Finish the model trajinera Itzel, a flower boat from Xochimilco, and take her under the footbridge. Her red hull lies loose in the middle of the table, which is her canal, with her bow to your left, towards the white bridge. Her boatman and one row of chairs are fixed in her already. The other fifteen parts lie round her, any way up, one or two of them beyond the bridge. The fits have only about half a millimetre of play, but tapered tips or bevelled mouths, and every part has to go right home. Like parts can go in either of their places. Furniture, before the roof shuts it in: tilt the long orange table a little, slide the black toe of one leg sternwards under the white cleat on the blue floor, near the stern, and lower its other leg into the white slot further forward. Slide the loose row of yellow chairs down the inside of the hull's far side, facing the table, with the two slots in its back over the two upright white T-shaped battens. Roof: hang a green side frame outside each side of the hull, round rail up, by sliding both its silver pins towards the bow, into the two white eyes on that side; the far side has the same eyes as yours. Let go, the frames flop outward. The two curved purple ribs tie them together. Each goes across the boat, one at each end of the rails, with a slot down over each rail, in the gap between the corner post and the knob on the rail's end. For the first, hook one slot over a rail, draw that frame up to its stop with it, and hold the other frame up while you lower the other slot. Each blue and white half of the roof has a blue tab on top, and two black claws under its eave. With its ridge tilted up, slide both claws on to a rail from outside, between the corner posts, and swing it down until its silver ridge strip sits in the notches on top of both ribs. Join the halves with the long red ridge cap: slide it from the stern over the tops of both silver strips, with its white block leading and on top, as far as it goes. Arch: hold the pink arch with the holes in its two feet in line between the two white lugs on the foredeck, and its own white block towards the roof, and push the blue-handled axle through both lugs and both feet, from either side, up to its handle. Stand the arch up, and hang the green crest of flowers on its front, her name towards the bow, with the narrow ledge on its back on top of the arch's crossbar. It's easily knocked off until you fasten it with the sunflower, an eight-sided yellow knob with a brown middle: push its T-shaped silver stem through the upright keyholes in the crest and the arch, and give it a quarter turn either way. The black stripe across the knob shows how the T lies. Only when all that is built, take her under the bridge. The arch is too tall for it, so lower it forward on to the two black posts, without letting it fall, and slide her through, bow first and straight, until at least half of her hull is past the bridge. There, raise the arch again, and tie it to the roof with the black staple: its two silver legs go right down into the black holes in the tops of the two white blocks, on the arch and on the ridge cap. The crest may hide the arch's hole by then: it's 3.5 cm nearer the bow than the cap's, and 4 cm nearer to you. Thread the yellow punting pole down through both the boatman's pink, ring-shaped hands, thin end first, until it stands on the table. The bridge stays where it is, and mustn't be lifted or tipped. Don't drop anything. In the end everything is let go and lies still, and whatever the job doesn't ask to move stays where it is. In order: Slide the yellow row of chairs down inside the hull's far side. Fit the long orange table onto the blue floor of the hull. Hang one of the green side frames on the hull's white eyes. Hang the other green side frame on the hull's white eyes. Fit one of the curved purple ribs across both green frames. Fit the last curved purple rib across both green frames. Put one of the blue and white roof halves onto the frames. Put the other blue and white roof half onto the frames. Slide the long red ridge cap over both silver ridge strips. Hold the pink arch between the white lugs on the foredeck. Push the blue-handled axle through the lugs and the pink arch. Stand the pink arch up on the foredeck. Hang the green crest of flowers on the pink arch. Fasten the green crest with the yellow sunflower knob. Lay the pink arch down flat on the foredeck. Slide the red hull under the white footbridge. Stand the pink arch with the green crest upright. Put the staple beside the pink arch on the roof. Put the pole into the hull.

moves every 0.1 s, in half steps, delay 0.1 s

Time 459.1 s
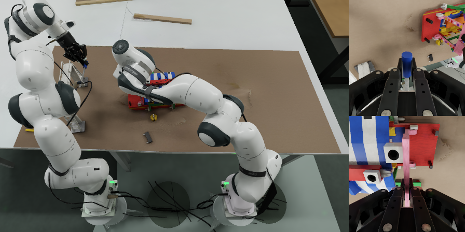C563 R455737423503596527401506490009e548677333 L391716432542586471590458505016e392661340

L580512512509488490490
L589514517512488487490
L573514511508488491490
L576516511508490491490
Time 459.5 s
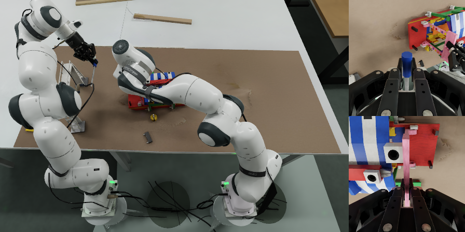C563 R455737423503596527401506490009e548677333 L403718436549584476587450503016e394660338

L577516515509490490490
L586518520511488488490
L569516513508490491490
L569522516508490491490
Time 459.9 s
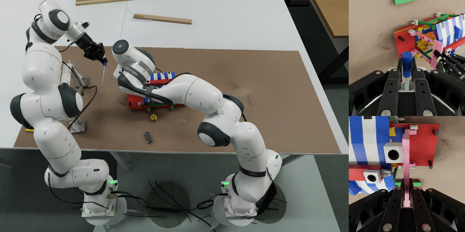C563 R455737423503596527401506490009e548677333 L414720440555581480583444502016e396659338

L571524520508490491490
L578528526509490487490
L563524519506492490490
L560534526506494490490
